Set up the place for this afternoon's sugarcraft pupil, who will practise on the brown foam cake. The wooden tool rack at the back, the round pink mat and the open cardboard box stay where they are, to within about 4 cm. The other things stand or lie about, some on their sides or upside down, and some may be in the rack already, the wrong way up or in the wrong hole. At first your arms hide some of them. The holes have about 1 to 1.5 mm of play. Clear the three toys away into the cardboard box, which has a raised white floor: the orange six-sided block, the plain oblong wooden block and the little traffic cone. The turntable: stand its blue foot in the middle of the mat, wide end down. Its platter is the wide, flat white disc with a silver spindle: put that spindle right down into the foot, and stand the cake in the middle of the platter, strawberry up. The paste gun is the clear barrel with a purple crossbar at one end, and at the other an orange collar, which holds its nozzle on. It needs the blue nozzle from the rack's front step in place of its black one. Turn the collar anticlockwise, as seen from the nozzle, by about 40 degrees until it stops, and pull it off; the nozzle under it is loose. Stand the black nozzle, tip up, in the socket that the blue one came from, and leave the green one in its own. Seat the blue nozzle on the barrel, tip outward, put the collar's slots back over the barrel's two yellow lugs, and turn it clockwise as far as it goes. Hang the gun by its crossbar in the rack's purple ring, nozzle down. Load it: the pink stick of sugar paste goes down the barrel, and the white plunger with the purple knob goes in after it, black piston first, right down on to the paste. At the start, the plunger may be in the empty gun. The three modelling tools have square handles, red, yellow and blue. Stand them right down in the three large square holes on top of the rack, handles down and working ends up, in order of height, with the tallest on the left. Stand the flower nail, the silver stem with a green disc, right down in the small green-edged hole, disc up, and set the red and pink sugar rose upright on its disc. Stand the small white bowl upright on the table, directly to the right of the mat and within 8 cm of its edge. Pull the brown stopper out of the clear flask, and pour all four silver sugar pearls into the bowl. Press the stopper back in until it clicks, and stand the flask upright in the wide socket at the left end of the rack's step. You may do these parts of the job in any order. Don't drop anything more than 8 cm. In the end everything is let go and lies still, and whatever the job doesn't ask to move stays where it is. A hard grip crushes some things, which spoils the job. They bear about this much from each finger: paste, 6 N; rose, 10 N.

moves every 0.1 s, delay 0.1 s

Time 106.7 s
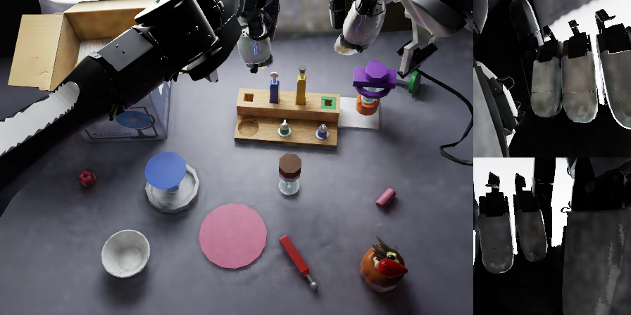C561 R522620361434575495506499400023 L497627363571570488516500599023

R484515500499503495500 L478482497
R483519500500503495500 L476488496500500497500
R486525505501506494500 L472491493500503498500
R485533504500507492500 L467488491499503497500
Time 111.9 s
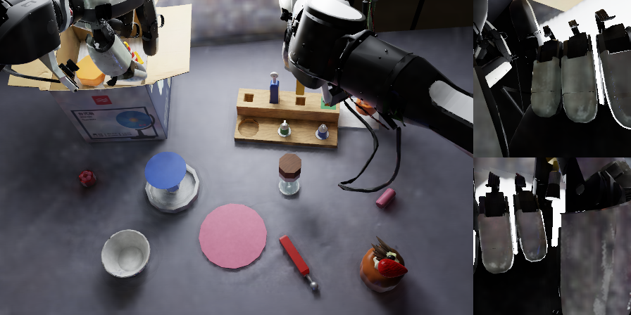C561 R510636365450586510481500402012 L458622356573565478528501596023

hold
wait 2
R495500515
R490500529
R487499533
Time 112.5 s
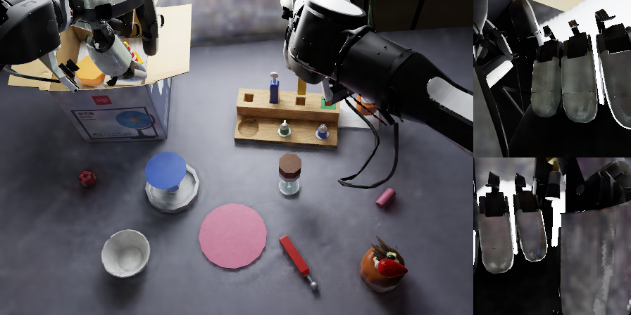C561 R511637368451587509481499402012 L458622356573565478528501596023

R479498531500499501491
R473499531
R473497529
R468497508501500501491
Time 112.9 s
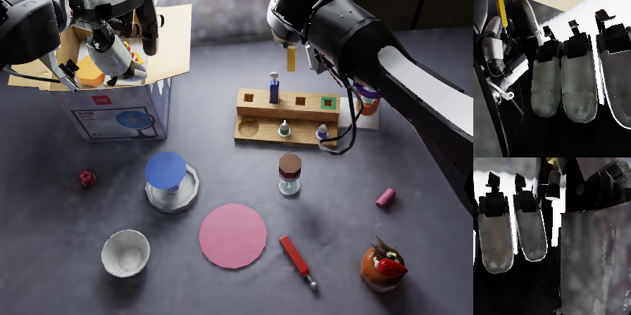C561 R506637379452587507482498402012 L458622356573565478528501596023

R464498490500500500491
R468501484
R475501480
R484501478499498500491
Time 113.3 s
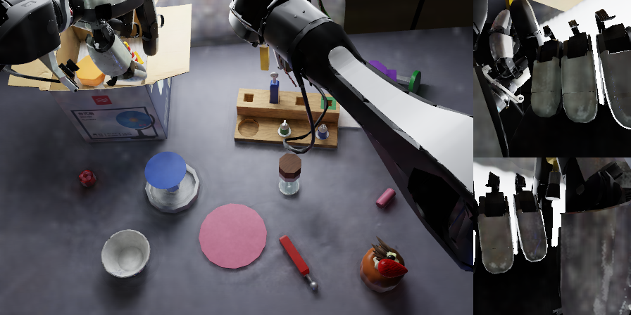C561 R495637378451587507482498402012 L458622356573565478528501596023

R490502479
R495501484
R497500487
R497501489
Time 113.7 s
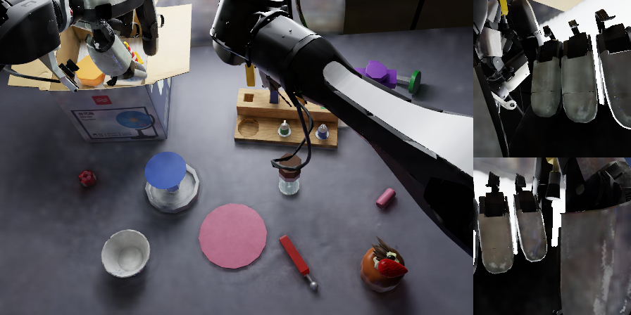C561 R491638371451587506483497401012 L458622356573565478528501596023

R498500494
R499503496
R499505497
R499507497
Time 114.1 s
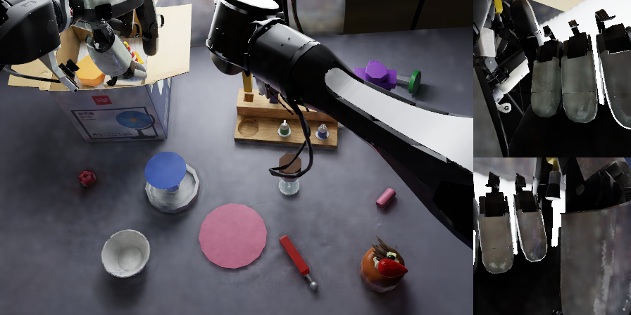C561 R490638369451587506484497401012 L458622356573565478528501596023

R499508496
R499506497
R500503498
hold
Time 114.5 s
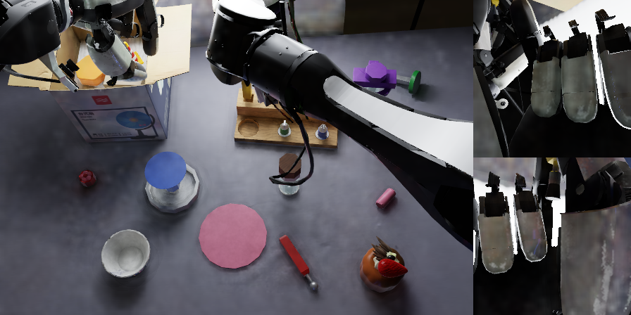C561 R489640367451587506484497401012 L458622356573565478528501596023

hold
hold
hold
R501501500500501500491
R502501500500503500491
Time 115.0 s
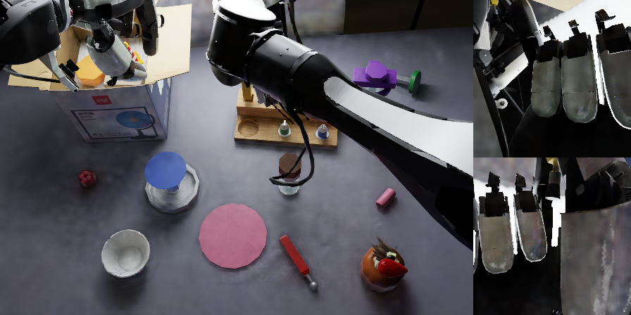C561 R489640367451587506483497401012 L458622356573565478528501596023

R502501499501505499491
R501501499501505499491
R498501498
R496501498
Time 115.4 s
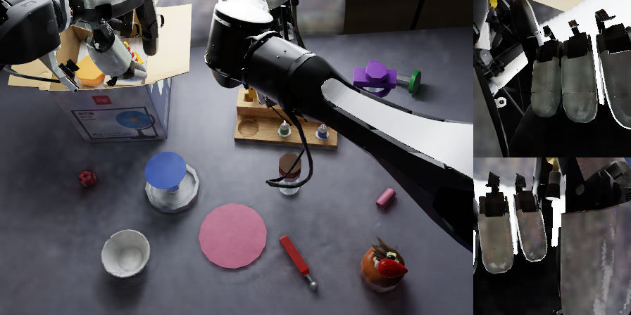C561 R491640367452587510477498403012 L458622356573565478528501596023

R496500499
R498500500
hold
hold
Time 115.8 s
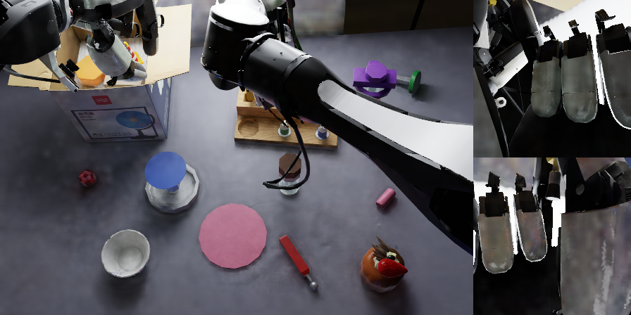C561 R491640367452587509477498403012 L458622356573565478528501596023

hold
R498500500501499501491
R497501500501498502491
R498501500
hold
R502501500
